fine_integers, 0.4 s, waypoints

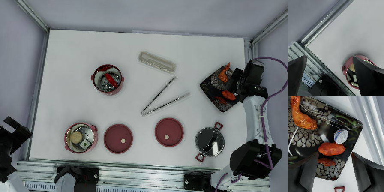R 456 -437 105, 42 -33 -85, -45 -89 13, 66. L 170 488 256, 44 46 -77, 72 -69 0, 89. Camera 197 -1 1009, 21 1 -98, 6 -100 0
45590,-43693,10484,27373,-5995,7249,6597,17021,48829,25639,-25108,-10785,-9033,8944

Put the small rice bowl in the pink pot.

45714,-46053,10625,26899,-6219,6772,6666,16966,48819,25592,-25237,-10780,-8924,9040
